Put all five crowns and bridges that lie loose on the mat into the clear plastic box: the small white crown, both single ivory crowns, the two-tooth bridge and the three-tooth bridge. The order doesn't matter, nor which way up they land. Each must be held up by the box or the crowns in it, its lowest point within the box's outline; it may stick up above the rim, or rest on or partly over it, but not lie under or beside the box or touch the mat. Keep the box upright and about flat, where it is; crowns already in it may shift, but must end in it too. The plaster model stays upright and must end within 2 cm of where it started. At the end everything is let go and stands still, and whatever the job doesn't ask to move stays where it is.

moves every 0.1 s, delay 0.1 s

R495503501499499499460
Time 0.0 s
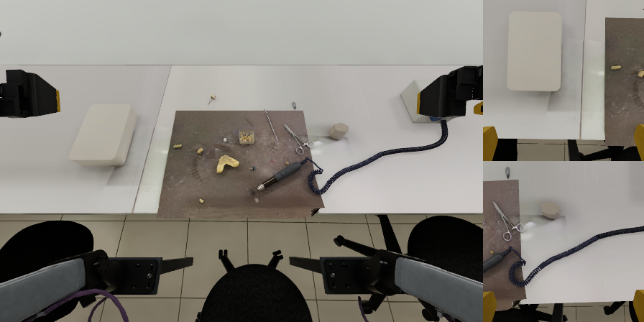C565 R589567306500589545600501497093 L410565306499588548600500503093

R491506501498497499460
R479516502495494497460
R471525503492493496470
R461538504489491495481
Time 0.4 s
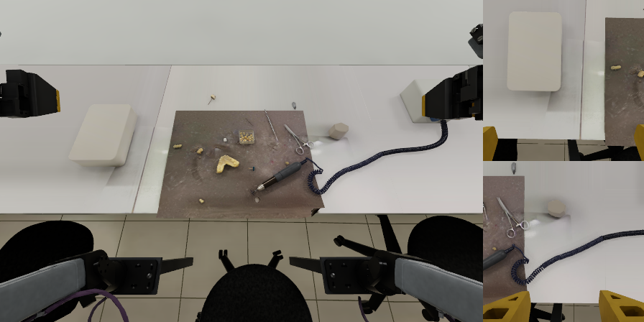C565 R583571307498591542600500506030 L410565306499588548600500503093

R458545505487490493495
R454557507485489493500
R451564509485488492500
R449569509485488493500
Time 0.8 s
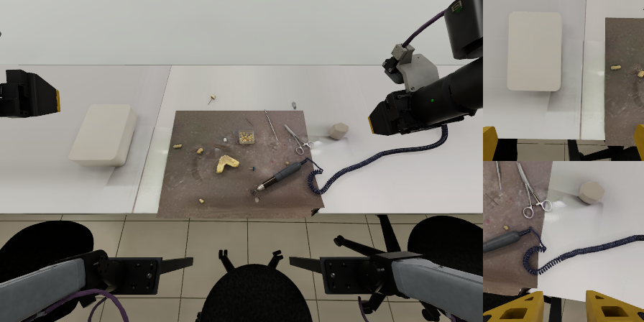C565 R566587308497596526597497524025 L410565306499588548600500503093

R448570510486487493500
R450569510488488495500
R451568510489488496500
R457562508490489497500
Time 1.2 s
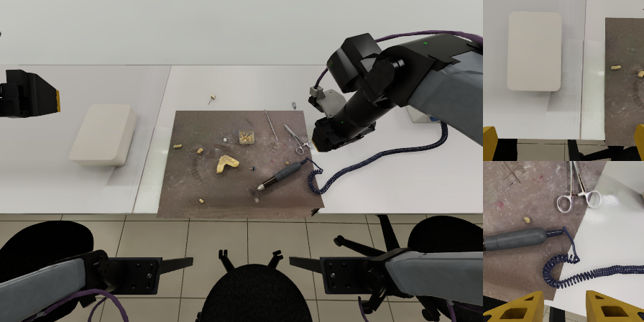C565 R548610311499599510591497542025 L410565306499588548600500503093

R461557506490490498500
R471547503492493499500
R478538501494494500500
R486524499496497501500
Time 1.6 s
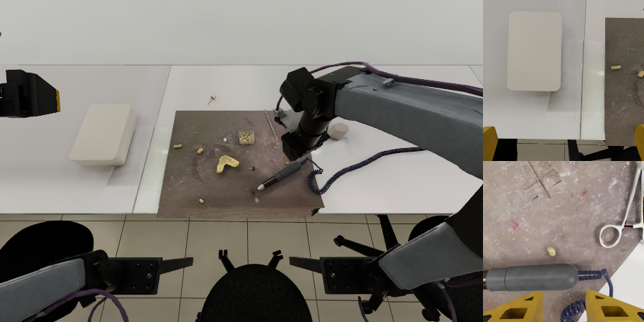C565 R538627314502600503586497550025 L410565306499588548600500503093

R492517497497498501500
R496512493496499501500
R498510491495499500500
R499509489494499500500
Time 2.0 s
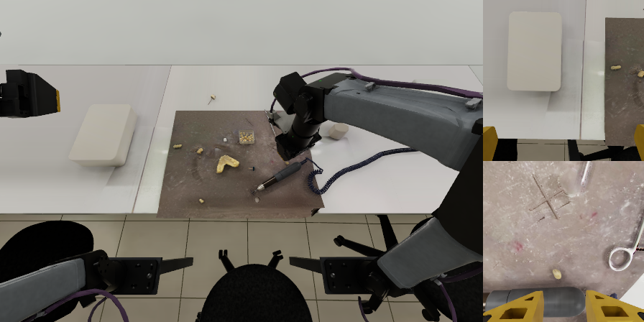C565 R536629316500600506586497551025 L410565306499588548600500503093

R499509489494499500500
R500508488494499499500
R500509488493499499500
R501507489494499499500
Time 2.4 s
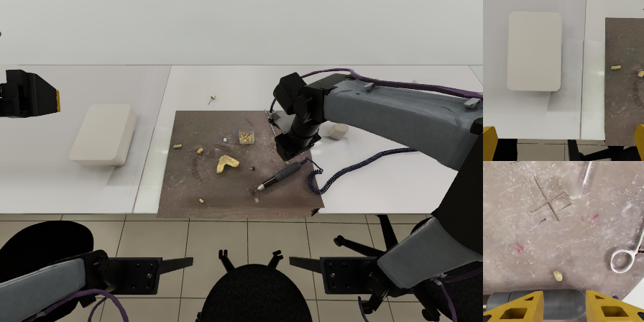C565 R535630316500600505586498551025 L410565306499588548600500503093

R501505490495499499500
R502501492496499499500
R502500494
R502500496
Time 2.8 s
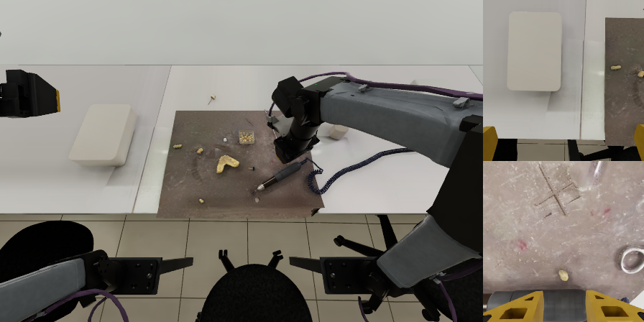C565 R535631314500600501586500552025 L410565306499588548600500503093

R501499498
hold
hold
hold
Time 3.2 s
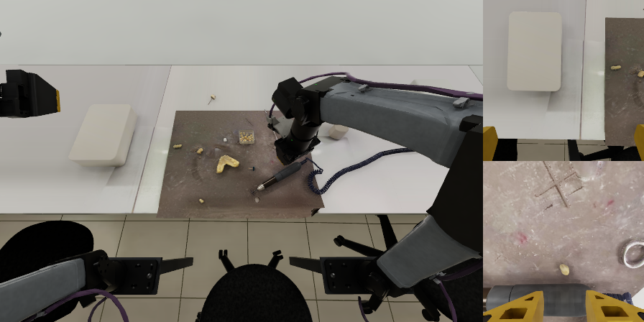C565 R536631313501600499585500552025 L410565306499588548600500503093

hold
R499499502
R499499502
R499499502
R499499502
R499499502
R499505502
R499510502
R499515502
R499518502
R500518502
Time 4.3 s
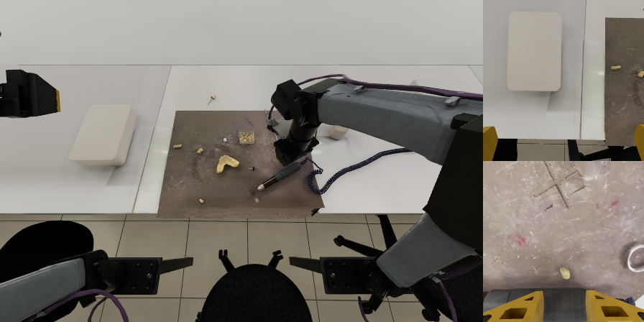C565 R536634313501600498585500552025 L410565306499588548600500503093

R500517502
R499514503
R499513503
R499510502
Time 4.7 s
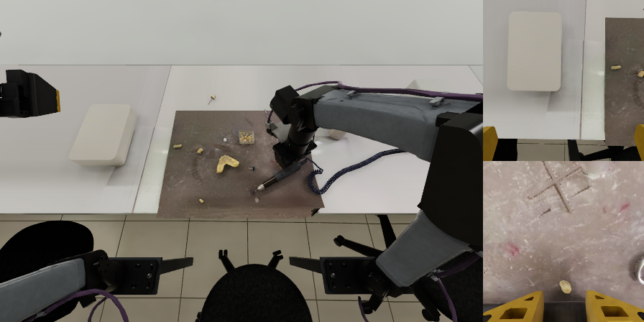C565 R536637313501600498585500552025 L410565306499588548600500503093

R500508502
R500506501
R500505501
R500505500
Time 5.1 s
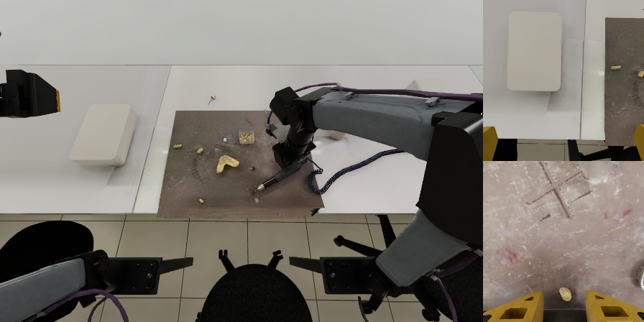C565 R536638313501600499585500552025 L410565306499588548600500503093

R500505500
R500504500
R500502501
hold
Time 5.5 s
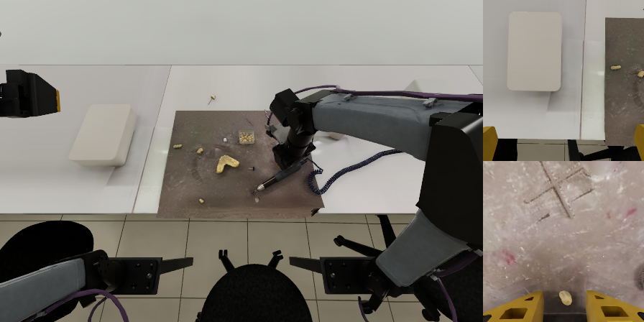C565 R536639313501600499585500552025 L410565306499588548600500503093

hold
hold
hold
hold
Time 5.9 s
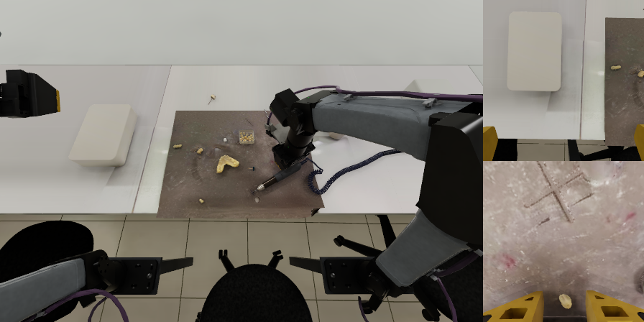C565 R536639313500600500585500552025 L410565306499588548600500503093

R501499500500500500475
R501499500500500500475
R500499500500500500492
R501500500500500500494
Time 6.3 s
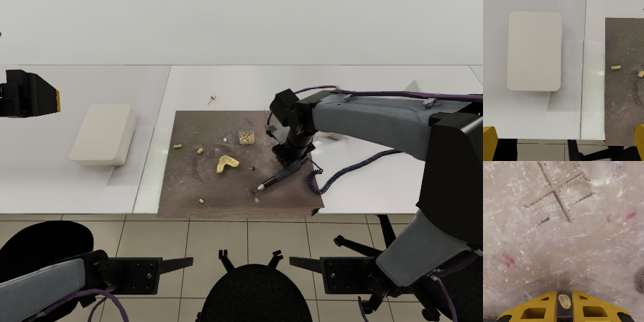C565 R536639313500600500585500552006 L410565306499588548600500503093

R501499500500500500494
R500499500500500500494
R500491500
R500482500
R500466500
R500450501
R489444511503499502494
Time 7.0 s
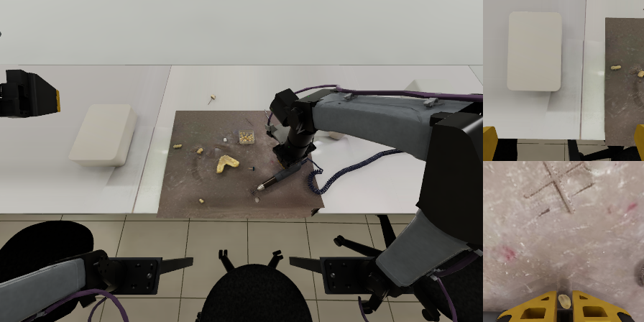C565 R536636312501600498585500552006 L410565306499588548600500503093

R481445516505497503494
R463460527506493503494
R450476534505490503494
R440493542505487502494
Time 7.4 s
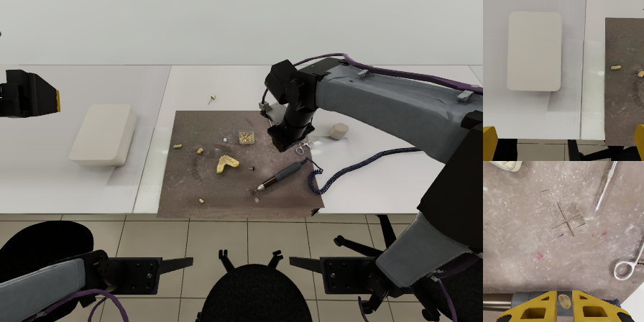C565 R525622323496600508582499557006 L410565306499588548600500503093

R439505544504487502494
R448508537503488501494
R456507533504490501494
R475509518502493500494
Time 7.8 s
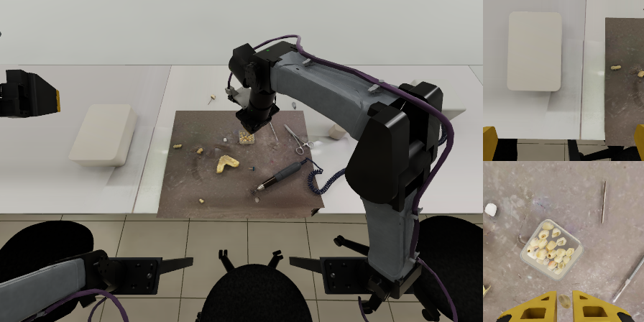C565 R505625338491599513575498567006 L410565306499588548600500503093

R489512507500496499494
R499514499
R500514500
R500515500
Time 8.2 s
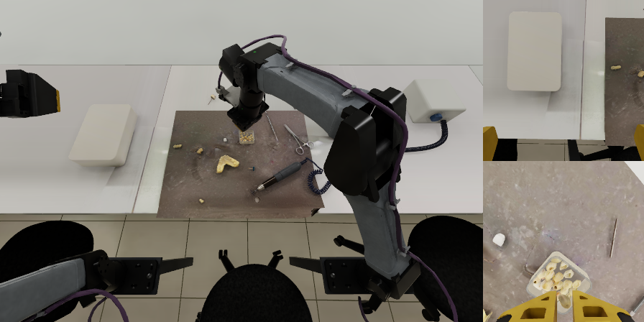C565 R503628339492599512572498569006 L410565306499588548600500503093

R499514502
R497509504
R497506505
R497505504
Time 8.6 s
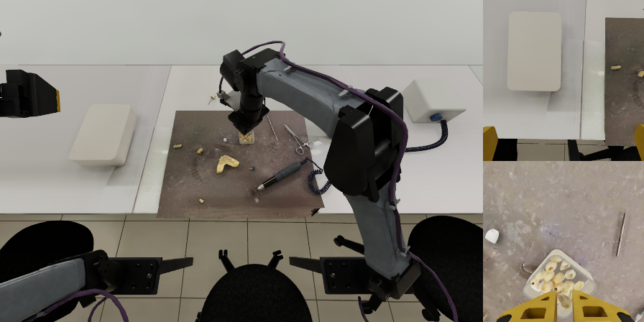C565 R503631338492599511572498569006 L410565306499588548600500503093

R498505503
R498505503
R498505503
R498505503
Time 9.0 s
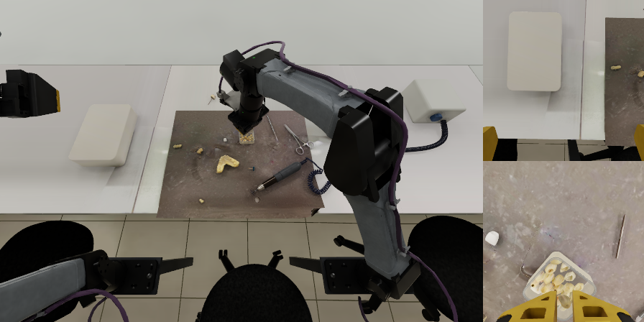C565 R503631339492599512572498569006 L410565306499588548600500503093

R499504502
R499502501
hold
hold
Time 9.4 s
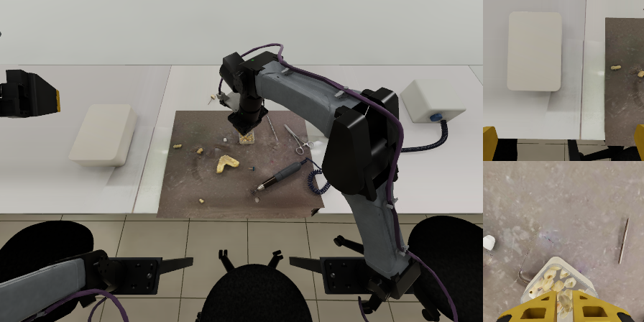C565 R503632339492599511572498569006 L410565306499588548600500503093

hold
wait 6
R500498500500500500519
R500497500500500500519
R500488500500500500514
